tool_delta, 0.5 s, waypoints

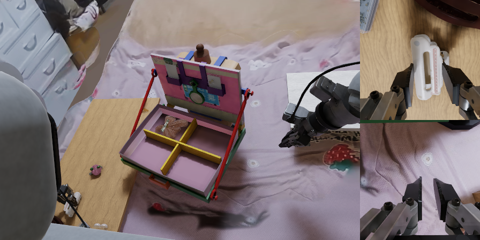R 146 674 460, -44 86 26, 52 0 86, 17. L -555 792 403, 0 100 0, -98 0 21, 32. Camera 860, -16 74 66, 98 22 0

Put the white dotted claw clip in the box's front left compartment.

R500500500500500500501 L499500476500500500468
